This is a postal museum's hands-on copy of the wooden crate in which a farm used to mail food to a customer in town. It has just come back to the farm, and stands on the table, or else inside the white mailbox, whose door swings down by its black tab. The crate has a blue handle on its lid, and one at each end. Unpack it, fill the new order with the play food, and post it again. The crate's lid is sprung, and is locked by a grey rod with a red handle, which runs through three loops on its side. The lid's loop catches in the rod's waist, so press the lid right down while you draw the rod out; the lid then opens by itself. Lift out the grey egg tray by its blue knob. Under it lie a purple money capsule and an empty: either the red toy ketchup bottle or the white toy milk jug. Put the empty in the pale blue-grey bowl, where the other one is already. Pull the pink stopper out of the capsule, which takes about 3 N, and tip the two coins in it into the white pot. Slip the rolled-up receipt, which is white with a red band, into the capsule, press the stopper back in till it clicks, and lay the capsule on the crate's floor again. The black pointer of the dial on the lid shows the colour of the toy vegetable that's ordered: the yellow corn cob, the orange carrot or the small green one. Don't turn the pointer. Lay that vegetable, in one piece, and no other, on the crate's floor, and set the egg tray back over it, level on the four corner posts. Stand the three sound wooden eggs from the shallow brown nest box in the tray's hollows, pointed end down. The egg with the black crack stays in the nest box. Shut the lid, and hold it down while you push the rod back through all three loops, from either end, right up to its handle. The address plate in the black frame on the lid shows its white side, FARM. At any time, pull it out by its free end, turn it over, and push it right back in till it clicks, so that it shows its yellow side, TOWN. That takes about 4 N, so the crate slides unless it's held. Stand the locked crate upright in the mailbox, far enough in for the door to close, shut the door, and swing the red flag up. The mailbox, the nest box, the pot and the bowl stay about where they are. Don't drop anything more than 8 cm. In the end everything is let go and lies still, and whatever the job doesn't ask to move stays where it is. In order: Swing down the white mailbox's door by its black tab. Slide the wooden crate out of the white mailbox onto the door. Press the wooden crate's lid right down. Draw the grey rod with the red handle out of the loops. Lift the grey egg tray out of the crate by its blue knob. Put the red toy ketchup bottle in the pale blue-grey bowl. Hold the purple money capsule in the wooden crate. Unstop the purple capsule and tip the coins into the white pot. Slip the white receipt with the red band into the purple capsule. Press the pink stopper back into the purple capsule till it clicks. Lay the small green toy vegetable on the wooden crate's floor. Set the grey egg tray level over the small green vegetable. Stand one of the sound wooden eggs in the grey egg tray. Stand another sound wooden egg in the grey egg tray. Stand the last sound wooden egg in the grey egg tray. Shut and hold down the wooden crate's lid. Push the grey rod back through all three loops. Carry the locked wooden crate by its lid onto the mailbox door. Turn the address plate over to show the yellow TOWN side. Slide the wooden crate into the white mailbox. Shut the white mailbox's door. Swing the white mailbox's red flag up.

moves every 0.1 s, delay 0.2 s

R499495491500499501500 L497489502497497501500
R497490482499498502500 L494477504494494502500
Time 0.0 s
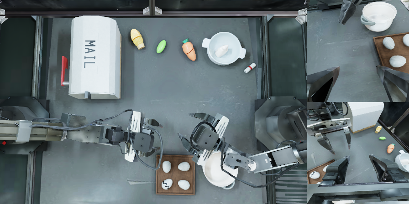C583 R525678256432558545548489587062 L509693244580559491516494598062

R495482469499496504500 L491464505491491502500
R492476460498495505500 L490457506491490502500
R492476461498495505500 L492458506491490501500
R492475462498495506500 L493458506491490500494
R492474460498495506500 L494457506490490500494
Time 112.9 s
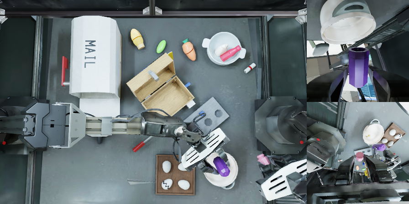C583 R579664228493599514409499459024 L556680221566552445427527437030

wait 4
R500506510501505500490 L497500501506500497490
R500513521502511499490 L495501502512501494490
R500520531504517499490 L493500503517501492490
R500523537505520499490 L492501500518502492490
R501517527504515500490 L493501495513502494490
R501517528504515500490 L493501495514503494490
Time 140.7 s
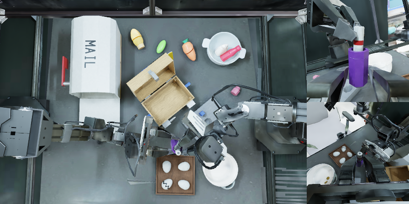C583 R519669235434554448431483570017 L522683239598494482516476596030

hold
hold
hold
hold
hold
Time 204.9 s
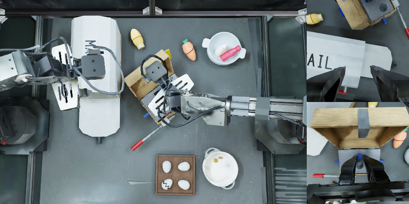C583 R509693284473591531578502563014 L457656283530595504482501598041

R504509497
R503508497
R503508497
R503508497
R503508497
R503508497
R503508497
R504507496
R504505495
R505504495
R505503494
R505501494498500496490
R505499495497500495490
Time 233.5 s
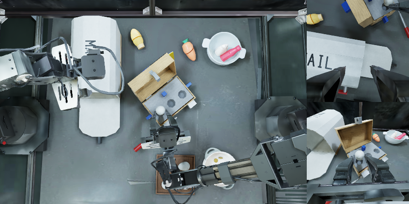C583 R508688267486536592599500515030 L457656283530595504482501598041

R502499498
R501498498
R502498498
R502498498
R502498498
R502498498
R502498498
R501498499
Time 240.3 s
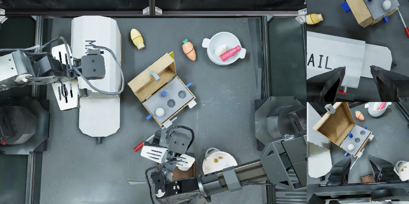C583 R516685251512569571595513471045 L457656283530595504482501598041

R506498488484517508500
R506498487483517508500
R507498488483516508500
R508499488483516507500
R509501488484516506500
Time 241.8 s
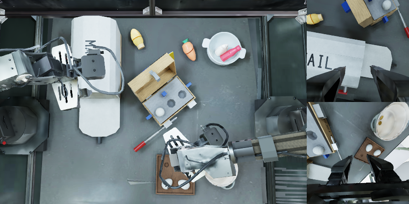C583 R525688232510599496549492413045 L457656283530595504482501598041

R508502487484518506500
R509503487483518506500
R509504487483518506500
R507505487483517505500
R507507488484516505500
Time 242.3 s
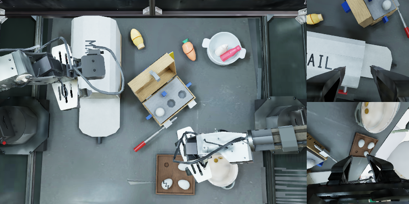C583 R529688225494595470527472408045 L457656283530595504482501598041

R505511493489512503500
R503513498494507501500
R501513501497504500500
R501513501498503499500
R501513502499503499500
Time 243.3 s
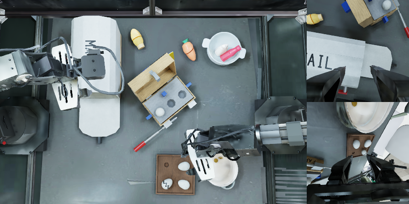C583 R530694221484589458518461410045 L457656283530595504482501598041

R502506502
R502505502
R503506501
R503506501
R502505502
R502505502
R503505501
R503505501
R503505501
R502505502
R502504502
R502504502
R502504502
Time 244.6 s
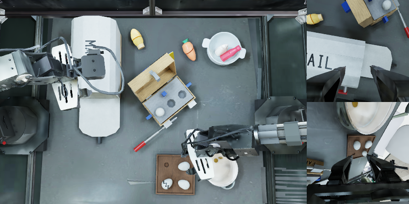C583 R530695221484589458517461410045 L457656283530595504482501598041

R501503502
R501503502
R501503502
R501503502
R501503502
R501503501
R501503501
R501502501
R501502501
R501502501
R501502501
R502509499502501500500
R501517496504501500500
R502521493506500500500
R504521491506500500500
R504516493504500500500
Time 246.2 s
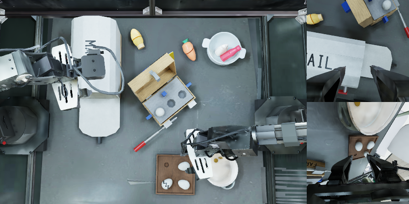C583 R530700221483591462515464408045 L457656283530595504482501598041

R503514495503500500500
R503512495503500500500
R503512495503500500500
R504511495503500500500
R503510496
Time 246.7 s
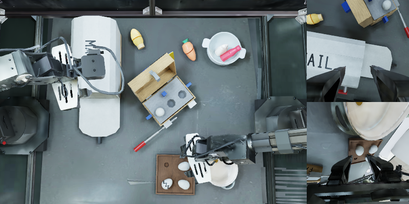C583 R530705219482592466516469406045 L457656283530595504482501598041

R504510496502500499500
R503510496503500499500
R504508497
R504505497
R503503498
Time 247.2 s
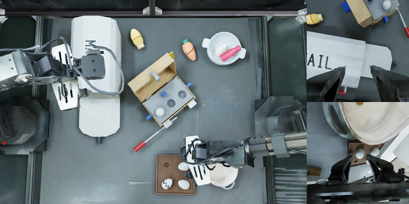C583 R530708218482594470516473405045 L457656283530595504482501598041

R503503498
R503502499
R503502499
R502502498
R503502499
R503502499
R503502498
R503502498
R502502498
R503502499
R503502499
R502501498
R503502499
R503502499
R502501498
R502501498
R503502499
R503502499
R502501498
R502501498
R503502498
R503502498
R503502499
R505503498
R506503496
R506503496
R505503497
R501500499
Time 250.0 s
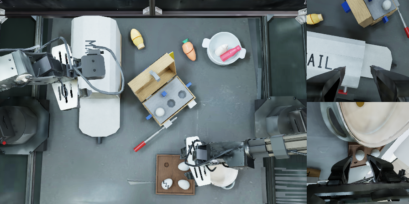C583 R531709218482594471516473405045 L457656283530595504482501598041

R499499500
hold
R498499500
R497498499
R497498499
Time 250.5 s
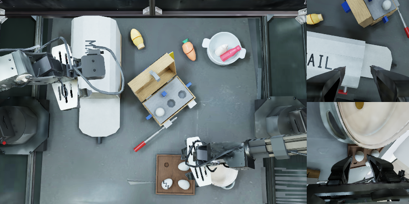C583 R531709218482594471517473405045 L457656283530595504482501598041

R498499499
hold
hold
R498499500
R498499500
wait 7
R500500500500500500460
R500500500500500500460
R500500500500500500470
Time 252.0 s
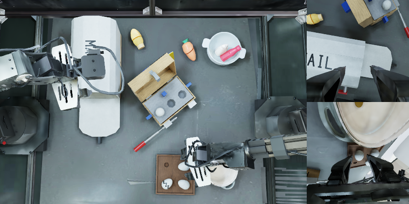C583 R531709217482594471516473405031 L457656283530595504482501598041

R500500500500500500471
R500500500500500500471
R500500500500500500471
R500490500
R500480500
R498474505504495500490
R497474510509490499490
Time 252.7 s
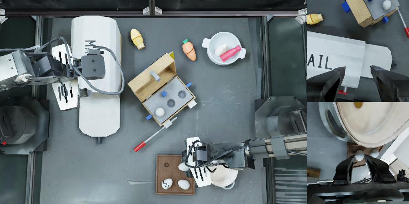C583 R531707217483594471515473405030 L457656283530595504482501598041

R496480515513487498490
R496484517515485497490
R496489518516484497490
R496492518516483496490
R497494517516483496490
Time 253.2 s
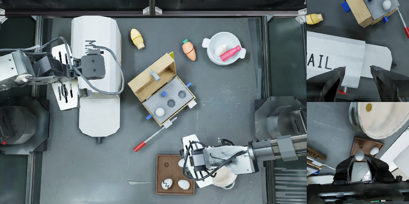C583 R530699224491599486531489406030 L457656283530595504482501598041

R497493517516482496490
R497494517517482496490
R496493516517481496490
R496493516517481496490
R496493517517482496490
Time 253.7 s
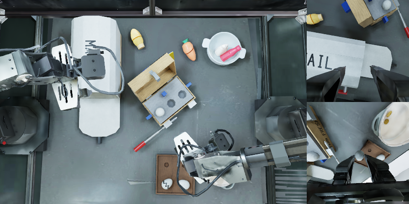C583 R528697232498600507550507414030 L457656283530595504482501598041

R496493517516482496490
R495492517516482496490
R495493517517482496490
R495492517517482496490
R495492517517481496490
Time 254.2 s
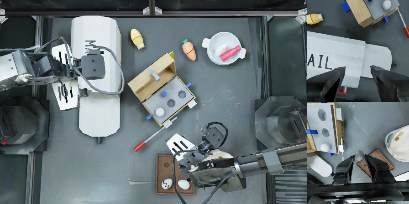C583 R527695240500595531570522432030 L457656283530595504482501598041

R495491517517481496490
R495491518517482496490
R496492517517482495490
R496493518517482495490
R498494518518481495490
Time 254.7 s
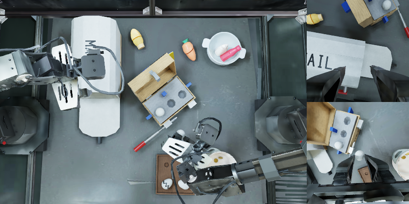C583 R524691248494584555587532461030 L457656283530595504482501598041

R498494519518481495490
R498493519518481494490
R498493519518482494490
R498493519519482494490
R498494518519482494490
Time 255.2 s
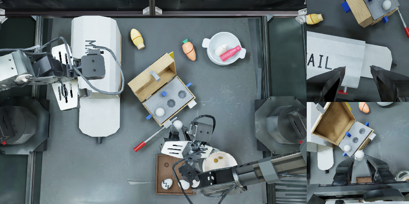C583 R522688256483569571594532492030 L457656283530595504482501598041

R498493517518481494490
R498494518518481494490
R497493517518481494490
R496491517518482495490
R496490517518482495490
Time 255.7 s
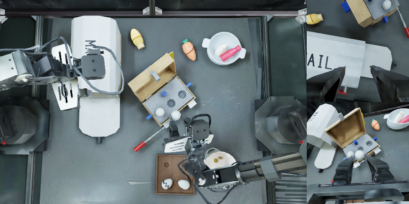C583 R520686264469550580595523522030 L457656283530595504482501598041

R496490518518482495490
R497491519518482495490
R497494519516484495490
R497496517515485496490
R499502512510490497490
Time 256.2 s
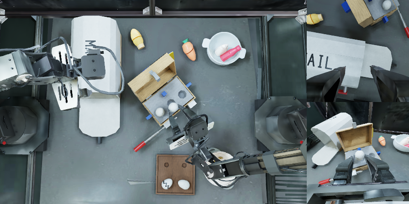C583 R518684271451533581587508549030 L457656283530595504482501598041

R501507507506495498490
R502510503503498498490
R503510503502498498490
R503509503
R503509503
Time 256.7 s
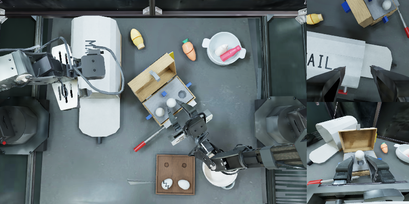C583 R517686273445527579582502557030 L457656283530595504482501598041

R504510503
R504508503
R504505503
R504502503
R504501503
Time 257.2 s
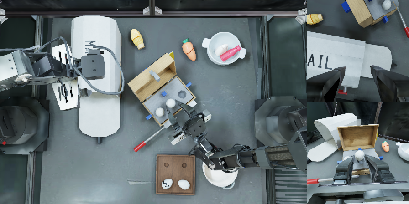C583 R517689273444527578582502557030 L457656283530595504482501598041

R504501503
R503500502
R501499501
hold
hold
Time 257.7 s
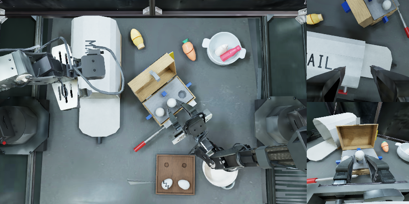C583 R518690274444527579582500558030 L457656283530595504482501598041

R500503502
R500505503
R501506503
R500507502
R501508502
R501506501
R500505500
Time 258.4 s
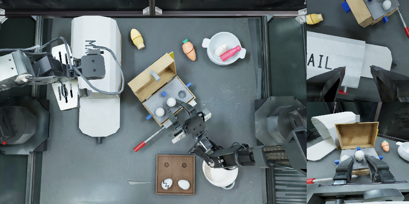C583 R517692274444527579582500558030 L457656283530595504482501598041

R500505501
R500503501
hold
hold
hold
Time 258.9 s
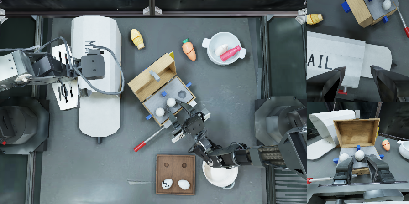C583 R518694274444527579582500558030 L457656283530595504482501598041

hold
R500499499501500500514
R500499499501500500512
R500500499500500500510
hold
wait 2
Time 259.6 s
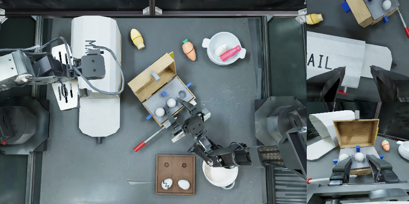C583 R518694275445526579582500557041 L457656283530595504482501598041

R501490496
R503479494
R504472490
R504472486500499499500
R505477482499498496500
R504481477498497493500
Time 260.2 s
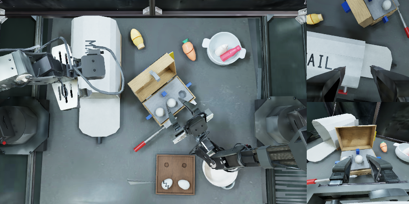C583 R519688274445527579582500557041 L457656283530595504482501598041

R502488468496494490500
R501493461494493487500
R500496455492491485500
R500496453491490485500
R499496466492493491500
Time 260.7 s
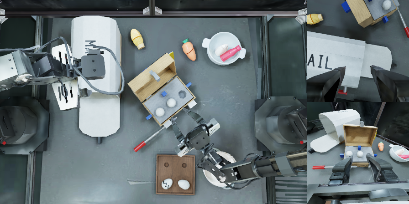C583 R522683263446538575578488562041 L457656283530595504482501598041

R499496466492492491500
R499497461491490488500
R499496457491489488500
R499495460491489490500
R498495470493492493500
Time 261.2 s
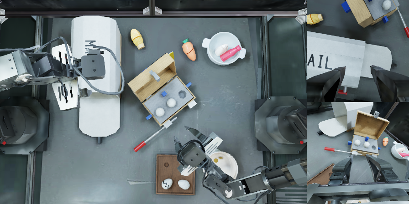C583 R523683248448557564566479573041 L457656283530595504482501598041

R497495478494494496500
R496495485508480486500
R495494490521466475500
R495494491527458469500
R495495491529457468500
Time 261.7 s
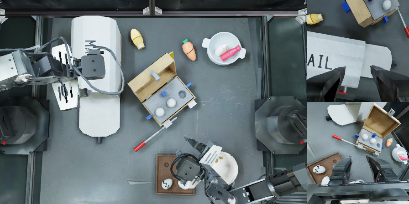C583 R524683240449566555544464583041 L457656283530595504482501598041

R496496492529456468500
R495497492530456468500
R495497493530456468500
R496498493530457467500
R497498493530457467500
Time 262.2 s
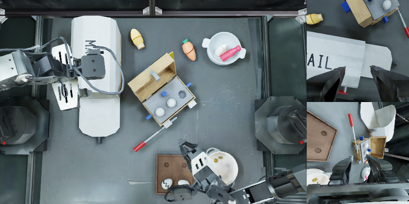C583 R523683239449567553460426554041 L457656283530595504482501598041

R497498493530457467500
R498499493530456467500
R498500494531456467500
R500502488517468475500
R502503482503481482500
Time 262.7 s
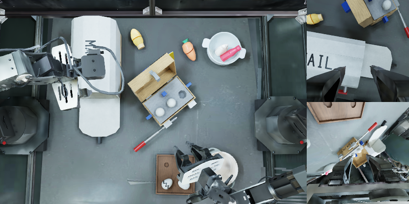C583 R523683239450568553414463466041 L457656283530595504482501598041

R503504475494487485500
R502501471491488485500
R502501470489487485500
R501501471489487486500
R500501471488486488500
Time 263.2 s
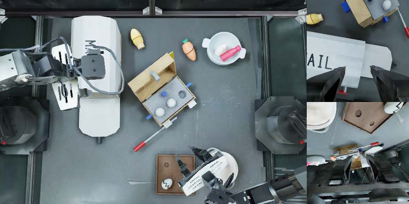C583 R526686232458580543417486445041 L457656283530595504482501598041

R500501472487486488500
R500501471487485489500
R500500471487485490500
R500500470486484492500
R500500470486484492500
